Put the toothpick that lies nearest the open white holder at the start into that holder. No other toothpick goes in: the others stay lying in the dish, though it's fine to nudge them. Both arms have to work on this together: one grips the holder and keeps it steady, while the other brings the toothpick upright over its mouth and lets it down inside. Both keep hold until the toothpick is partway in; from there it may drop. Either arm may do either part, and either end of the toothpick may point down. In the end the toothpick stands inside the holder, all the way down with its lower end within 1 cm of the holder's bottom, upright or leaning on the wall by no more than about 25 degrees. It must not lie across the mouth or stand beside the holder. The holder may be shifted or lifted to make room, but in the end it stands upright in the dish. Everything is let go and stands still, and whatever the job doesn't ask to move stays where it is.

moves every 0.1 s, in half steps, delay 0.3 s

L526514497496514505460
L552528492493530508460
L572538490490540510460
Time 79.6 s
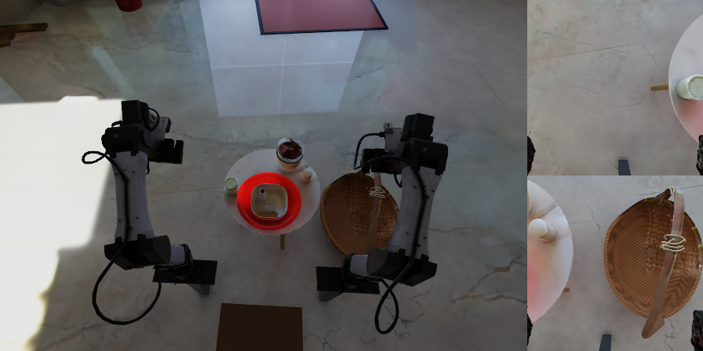C559 R590671364503586551600499494094 L431671373501589546600501495094

L578536489492546514460
L574528489496546514468
L572530490497548515487
L570530491497548515500
L571532493497548515500
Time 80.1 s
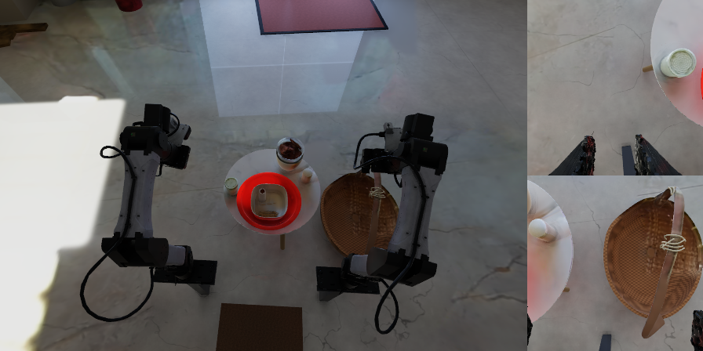C559 R590671364503586551600499494094 L443679371506593537597503475020

L575534495494548515500
L574540498493548516500
L574544498493548516500
L573544496492548514500
L574542493492548514500
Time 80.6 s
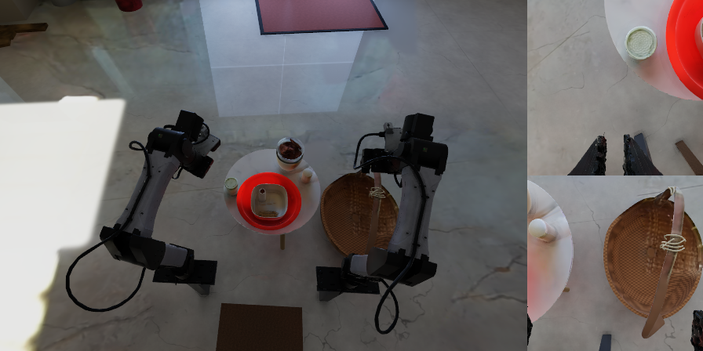C559 R590671364503586551600499494094 L459686367509595529583509446013

L575542495492548514500
L577542494490550515500
L577540494492550514500
L577536494492550514500
L579528498494550510500
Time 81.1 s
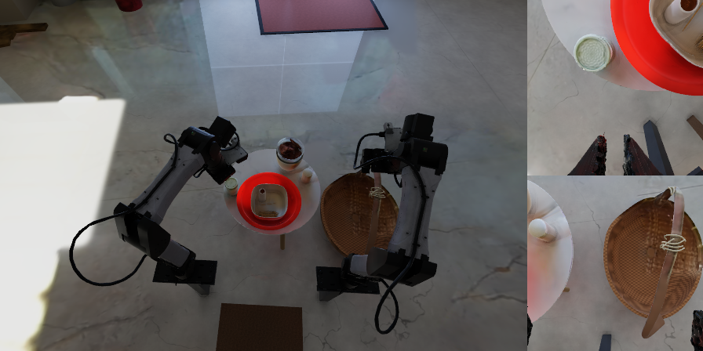C559 R590671364503586551600499494094 L474695365508598518562509422013

L580526499494550510500
L579528495494552510500
L554516498495538507500
L548514496495536507500
L544512496494532506500
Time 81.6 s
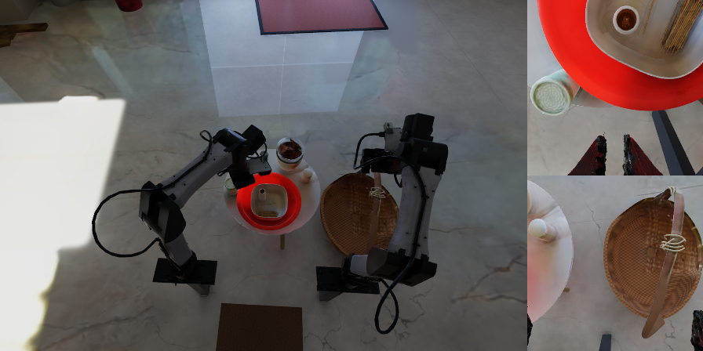C559 R590671364503586551600499494094 L490704363503600508534507406013

L547514495494532506500
L533514489494526506500
L526510490494524506500
L523504492494520506500
L524506494494520506500
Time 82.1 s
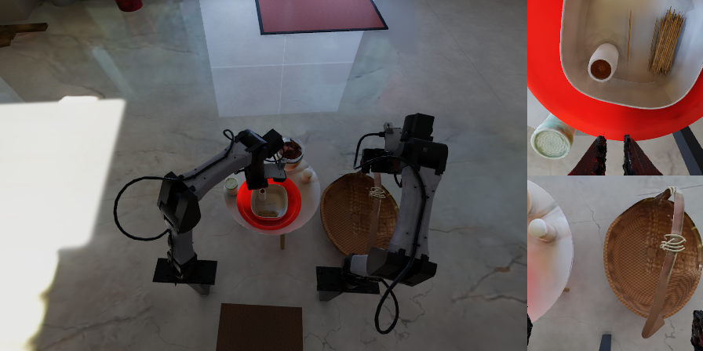C559 R590671364503586551600499494094 L499709364501600506516506401013

L518508488492518507500
L512508484490518508500
L510506485492516507500
L510506485490516508500
L509506484491516509500
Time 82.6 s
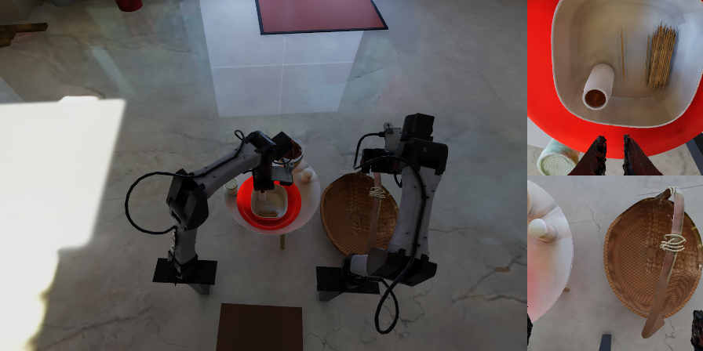C559 R590671364503586551600499494094 L505712364500600505505505400013

L505504484491512509500
L497502481490510508500
L490500482490508508500
L489498483490506508500
L489498483490506508500
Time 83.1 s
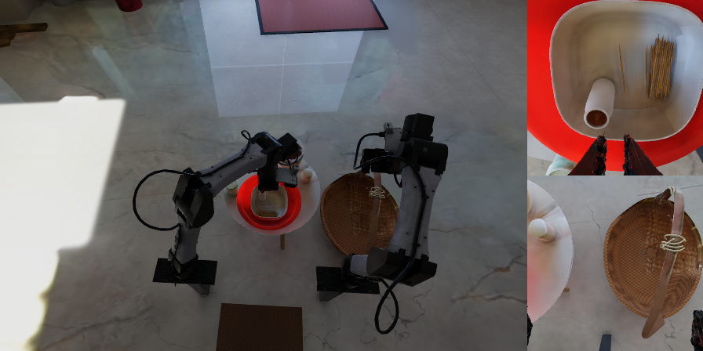C559 R590671364503586551600499494094 L509713364500600505499505400013

L489498483490506508500
L490500485492504507500
L492502486494502506500
L494502489495502503500
L499500494
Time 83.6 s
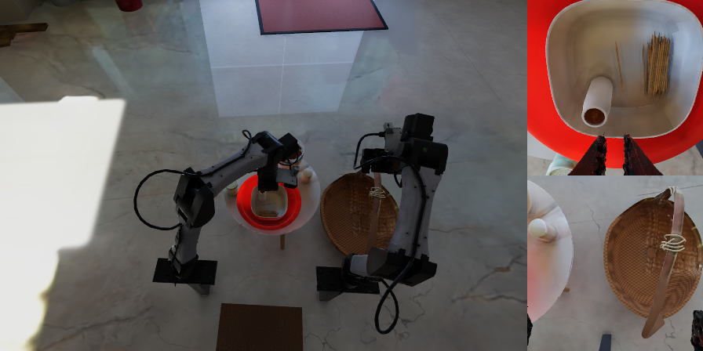C559 R590671364503586551600499494094 L509713363499600504497504400013

L503500496
L504500498
hold
hold
L511522503499494507500
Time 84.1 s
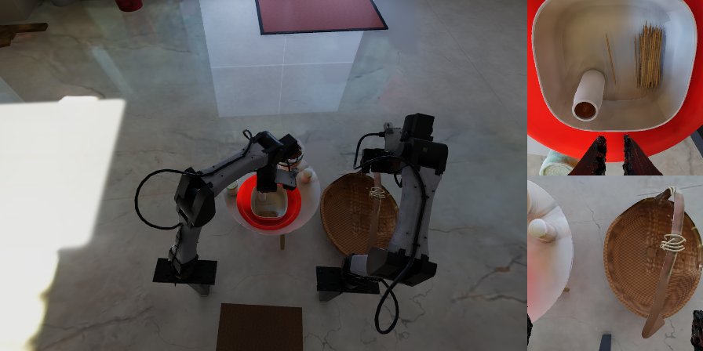C559 R590671364503586551600499494094 L507713362496600501495501400013

L519544505500488516500
L523564508501482522500
L517570511503476526500
L505544513506478519500
L502532517508478518500
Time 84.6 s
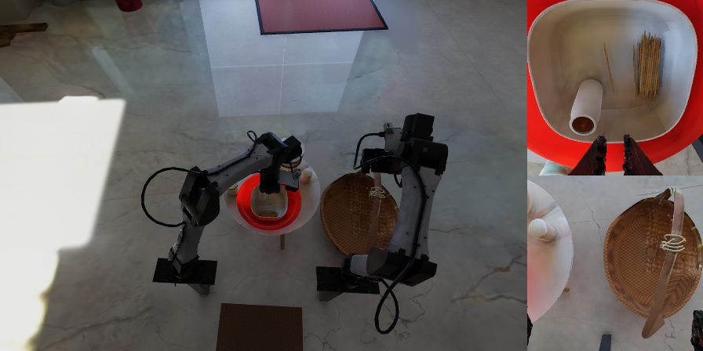C559 R590671364503586551600499494094 L509715362495600499495499400013

L501528518510480518500
L502532517508482518500
L494528510505486518500
L489524509505488513500
L486516508506492511500
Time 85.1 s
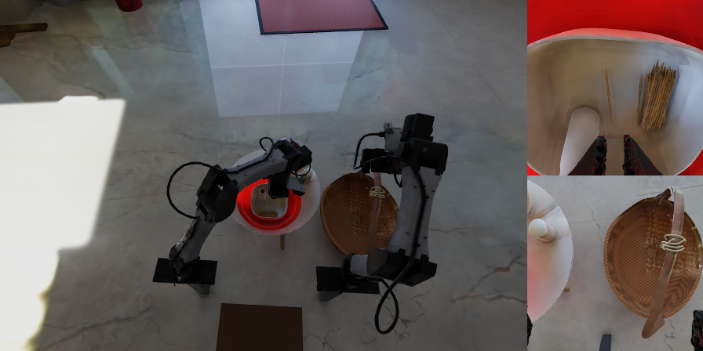C559 R590671364503586551600499494094 L515727362484599496506497400013

L486516508508492510500
L488522507508494510500
L488528507505494509500
L488534507505494509500
L491536509505494509500
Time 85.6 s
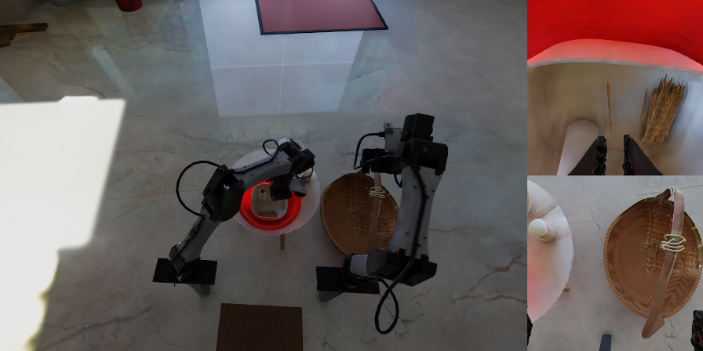C559 R590671364503586551600499494094 L515730363480598496510497400013

L492530511507496508500
L495524512507496505500
L495518512509496504500
L492516511509496504500
L492514511507496505500
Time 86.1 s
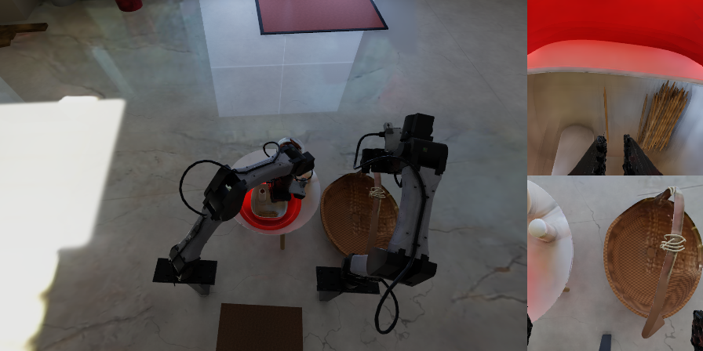C559 R590671364503586551600499494094 L515733362477597494510496401013

L492512511507496505500
L496510509506496503500
L497508506
L497506504
L499502503
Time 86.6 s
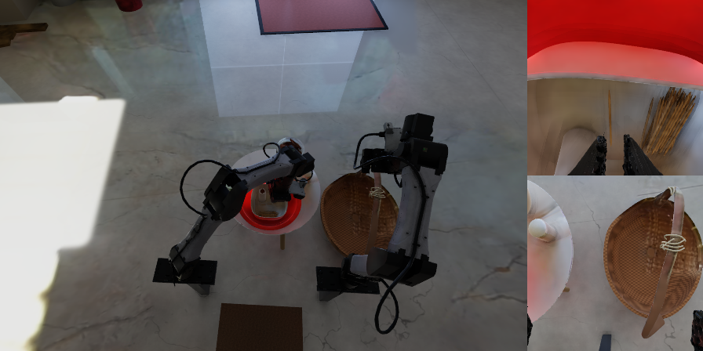C559 R590671364503586551600499494094 L514734363477597496511499401013

hold
hold
hold
hold
hold
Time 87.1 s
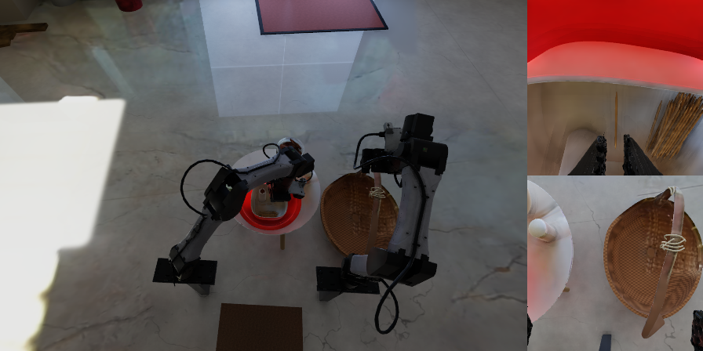C559 R590671364503586551600499494094 L514735363476597498513501401013

hold
L500506500
L500512500
L500514500
L499518498
L500518500
L500516500
L503516501
L501518502501502497500
L501516502
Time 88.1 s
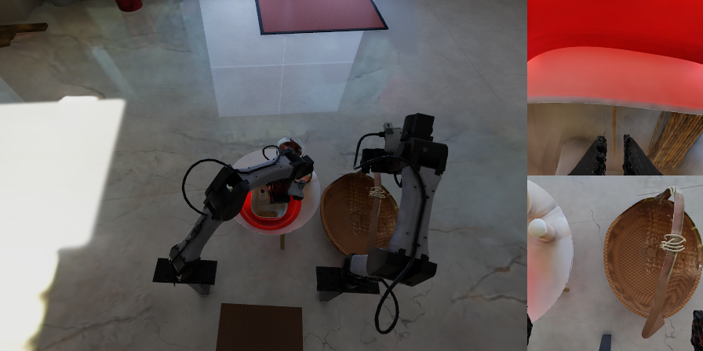C559 R590671364503586551600499494094 L514738363475597497513500401013

L504518503
L505516504
L504514503
L501518502
L501518502
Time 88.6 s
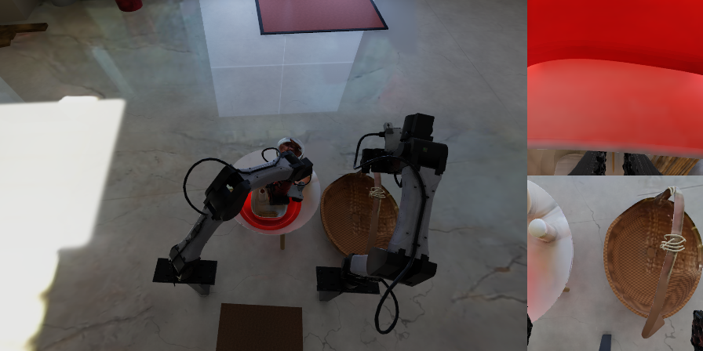C559 R590671364503586551600499494094 L514741363475597497513500401013

L501518502
L500500500
hold
L500498500
L500496500
L500494500
L500492500
L500492500
L502488499
L502488499
L502486499
L502484499
L502484499
L502484499500500500488
L502484499500500500488
L502484499
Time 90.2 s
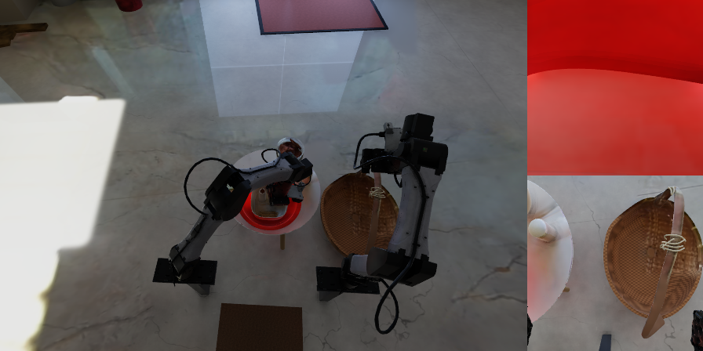C559 R590671364503586551600499494094 L514742363476597497513500401013

L499486498
L498490496
L495492496
L498492496
L499496498
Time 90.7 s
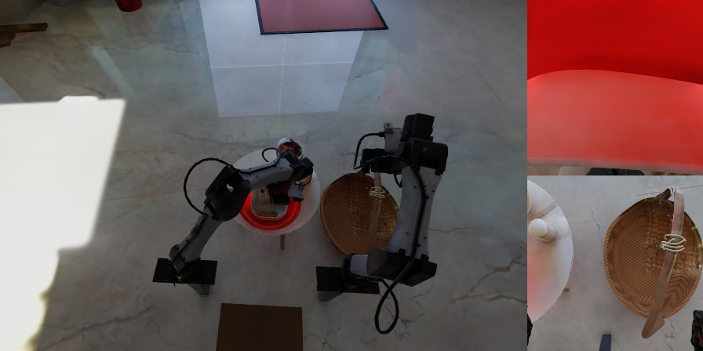C559 R590671364503586551600499494094 L514741363476597498512501401001

L500496500
hold
hold
hold
hold
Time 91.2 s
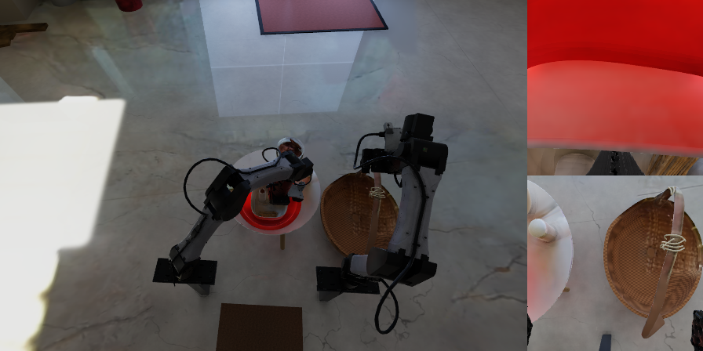C559 R590671364503586551600499494094 L514741363475597497512500401001

hold
R480514502504492503460 L503468496501500493500
R460528502509482504460 L503438489502500487500
R451532502512478505475 L504424486502500483500
R435524506520470507495 L505400488506500469500
R427518513528466510500 L505392488505500456500
R443510513524472507500 L502422487501500465500
R438512516525470509500 L503446494503500460500
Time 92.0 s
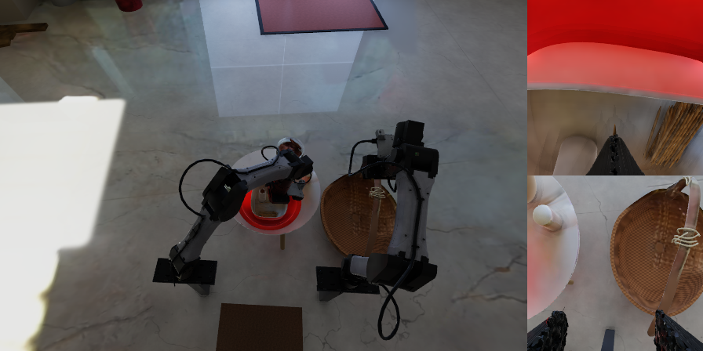C559 R586678363499587549600502500052 L514735363478598499512501401001

R433516519528468510500 L502468504504500454500
R441514514523472508500 L503484505504500461500
R437512514525470509500 L513474516510500451500
R431512520530468509500 L521468521514500442500
R441510512525472509500 L519478517511502450500
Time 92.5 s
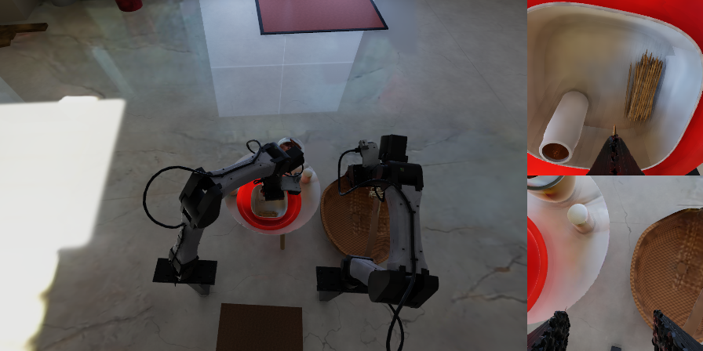C559 R576685363487583554599506514051 L511722359494600500514501401001

R436510512526470511500 L519472522514502447500
R432510517529468511500 L525472525517502440500
R439508513525470509500 L522480520514502451500
R434510513526468511500 L520472523517502445500
R429508516529466511500 L524468528521502438500
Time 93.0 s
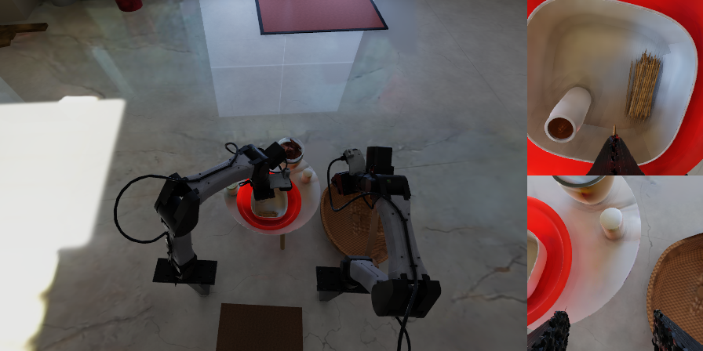C559 R565694363474577558595509531051 L507719359516599503517500402001

R440504511526472511500 L521474521518502449500
R435506511526470511500 L523464526520502445500
R429506516530468513500 L527460528523504439500
R438502511526470511500 L520468523519504448500
R435506511527468512500 L516460525522504445500
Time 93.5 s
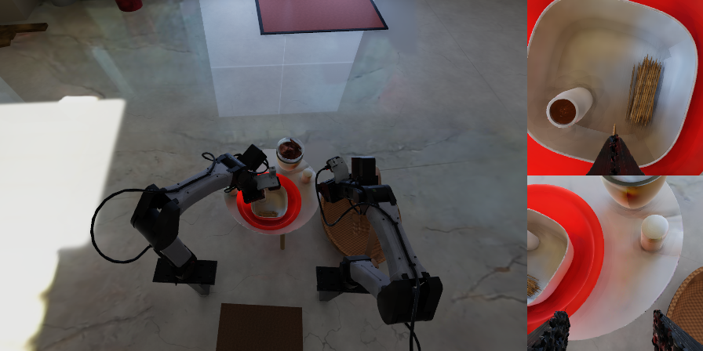C559 R555702363462573557588511546051 L503719359534594507522499402001

R428508515531466515500 L522454527527504437500
R437508510525470512500 L517460523524504448500
R432512510525468512500 L518452524526504444500
R426510516528466514500 L520444528528504439500
R437508510525470512500 L514452522526504447500
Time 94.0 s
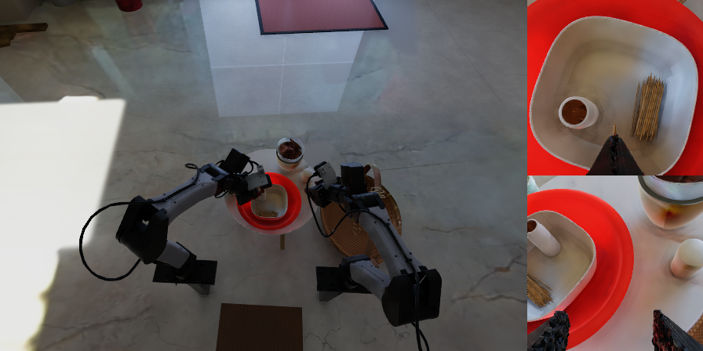C559 R544709364448565556579511561051 L501719360556582513526498403001

R431514508526468513500 L512446521526504444500
R426510511529466516500 L513440523530504438500
R436504508526470513500 L510446518526504447500
R438506507526470513500 L510442518527504449500
R439496509528472514500 L511434517531504449500
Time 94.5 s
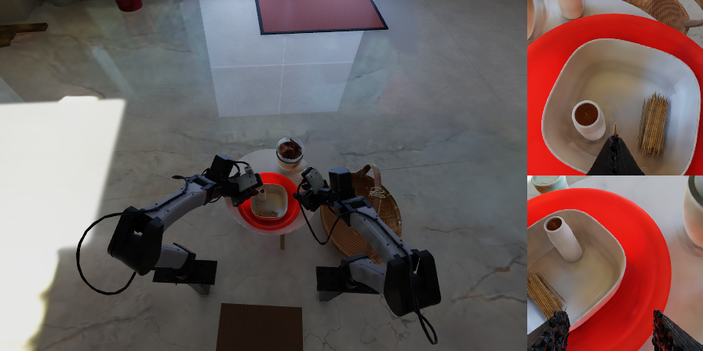C559 R533716364437558552568509573051 L499718362572566520528498404001

R437504505527470515500 L503438514529504450500
R451498502520476512500 L504442511527504458500
R458490503520478512500 L507438512527506462500
R460484502522480511500 L507442508526506465500
R460494497519480510500 L503450505526504468500
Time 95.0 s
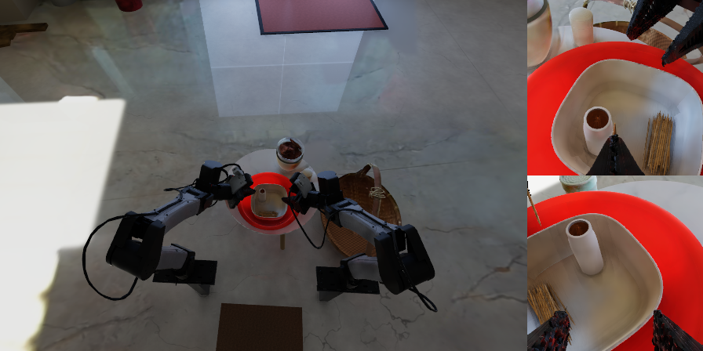C559 R524723365428552545556507582051 L498717363583549525531496405001

R463498495514482508500 L502456504523504471500
R468498495514482508500 L500458504522504474500
R470494496514484508500 L500460504522504474500
R470494496514484508500 L498466501519504476500
R471496493513484507500 L497470499517506477500
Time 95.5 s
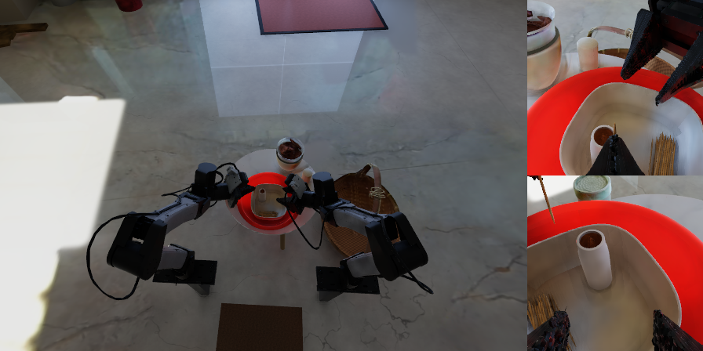C559 R519724366423547543551504586051 L498713364588538528532496405001

R475496491510486506500 L498470501519506480500
R479492491510488506500 L500470500518506483500
R484490491507488505500 L500474496518506488500
R486492492507490505500 L500476496517504489500
R488494491506490503500 L500480496515504490500
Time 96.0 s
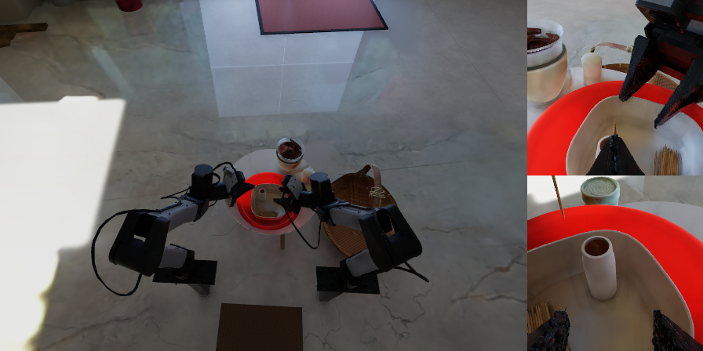C559 R516726366420544541547502588051 L497711366591529530532496405001

R488494491506492503500 L501478497514504492500
R491496491504492503500 L501476502514502492500
R493498492502494504500 L502478504513502495500
R496498497 L500484504510500497500
L500490504506500499500
